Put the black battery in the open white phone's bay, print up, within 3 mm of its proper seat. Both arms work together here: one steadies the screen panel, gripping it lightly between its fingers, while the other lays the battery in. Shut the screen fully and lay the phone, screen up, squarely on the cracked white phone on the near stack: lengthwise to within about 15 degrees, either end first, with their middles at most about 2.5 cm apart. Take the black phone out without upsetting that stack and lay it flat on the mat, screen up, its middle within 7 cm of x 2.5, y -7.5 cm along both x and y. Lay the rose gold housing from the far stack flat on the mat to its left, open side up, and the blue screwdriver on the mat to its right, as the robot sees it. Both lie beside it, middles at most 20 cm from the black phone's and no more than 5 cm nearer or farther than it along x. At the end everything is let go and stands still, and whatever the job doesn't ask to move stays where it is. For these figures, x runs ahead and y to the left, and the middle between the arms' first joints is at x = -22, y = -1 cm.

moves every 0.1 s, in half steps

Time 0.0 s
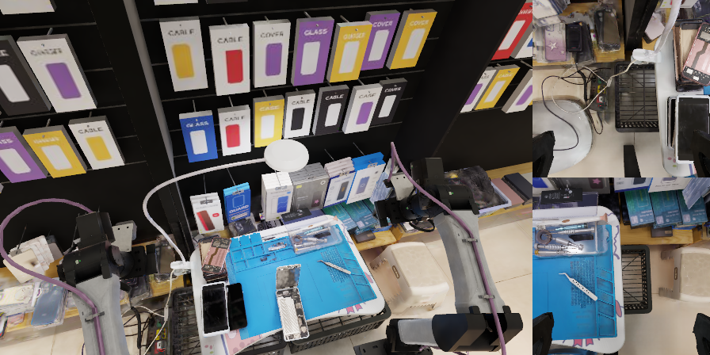C548 R584676371487587549597500525089 L414677329488588546597501524090

R493512507498490498500 L526514492498500500500
R484522512499482496500 L551526484496500499500
R477532519497474493500 L573536475494500499500
R477530517497474495500 L552518478
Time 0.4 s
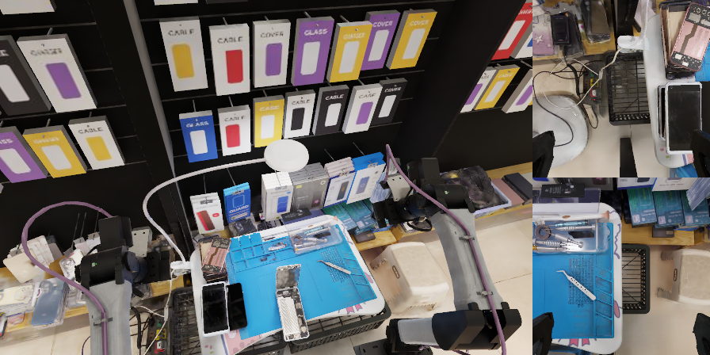C548 R583679372487587547595499530089 L424682327492590542598501518090

R475528518499472496491 L546518477500492500500
R473528520499468496491 L548524477498490500500
R466532521497464495495 L565534474494492499500
R471528518499470496500 L548522481498490500500
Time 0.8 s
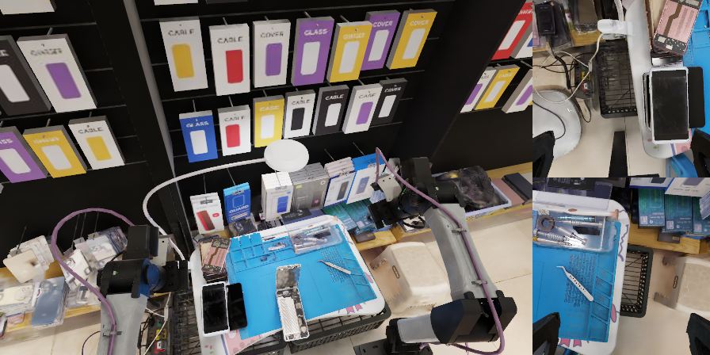C548 R580683375483589543591497542081 L434686323493591540599501516090

R471530516499470496495 L544522481498488500500
R471530514499468496495 L546526479498486500500
R467532519497464495500 L561534473496490499500
R473528516496470497500 L544524479498488500500
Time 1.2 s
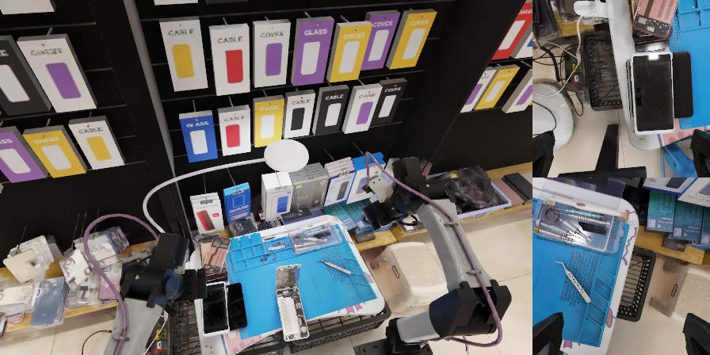C548 R577687377481590540584495553076 L444691320493593537599502514090

R471530514496470497495 L540524480498486500500
R470530513498468498495 L546524481500484500500
R465536515497464495500 L561534475498488502500
R470532511496470497500 L542524480498488500500
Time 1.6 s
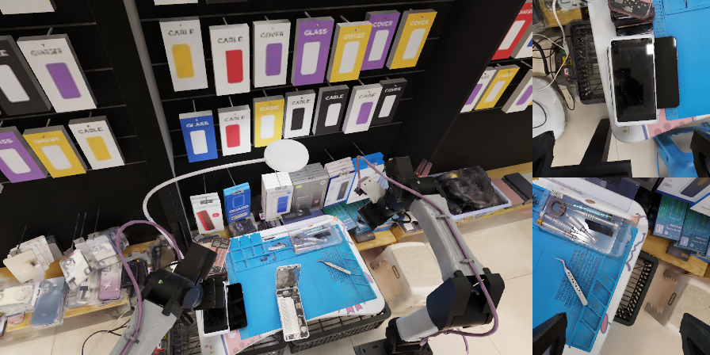C548 R574692380478591536577494564072 L455696316494594535599502513090

R472532512496470497500 L539526484498484500500
R472532512496468497500 L543530485496484501500
R467536515495464495500 L562540478493490503500
R470530509494470497500 L543532483495488503500
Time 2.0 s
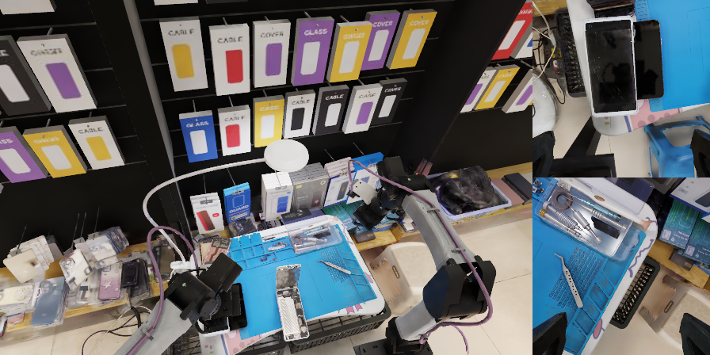C548 R571697382476592530568493573072 L464701313494595532599502513090

R470528511496470497491 L541532484496486501500
R470524513498468498491 L545532483498486502500
R467528517498464498495 L558540479496488501500
R471522514498470498500 L543532483495490503500
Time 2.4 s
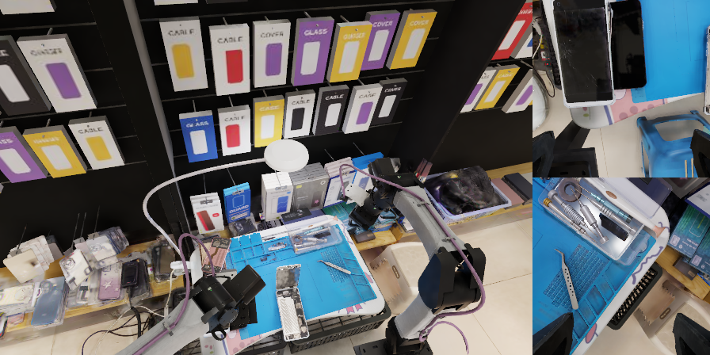C548 R569702383475594525559493581063 L473705310494595529599502514090

R469518515500470498495 L543532487496488501500
R467516515500466498495 L549532487496488501500
R465522519498464498500 L561540483495492503500
R471518514498470500500 L547530487498492502500
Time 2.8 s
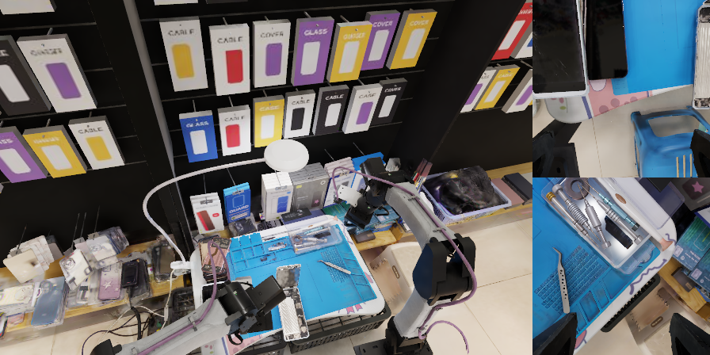C548 R565707386475595520546493589059 L483712307493596526599504514090

R472520512498470500495 L547528495498492500500
R470520513498466498495 L553528498498492500500
R463526516496462497500 L565536498494494501500
R461534518494460497495 L577540502494496499500
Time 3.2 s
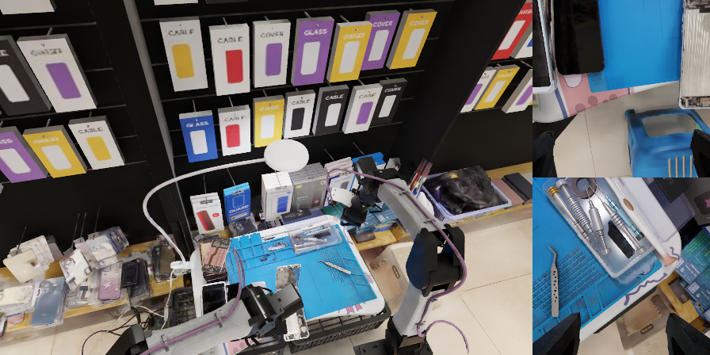C548 R562711389475595516533493594053 L492718306491597524599505515090

R463536516494460497500 L580536509495494495500
R466532513494460497500 L575534512495494495500
R464530512494460497495 L574536516495496495500
R462532512493458495500 L574538518494496497500
